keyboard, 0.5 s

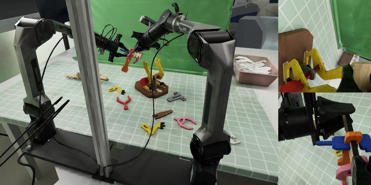R -7 268 810, -53 64 55, 84 48 26, 13. L -72 329 913, 71 52 47, 35 -84 41, 24. Camera 531, 0 54 84, 100 0 0

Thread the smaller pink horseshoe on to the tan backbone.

R> d11 r15 s16 z8 L> a1 f1 w1 x24
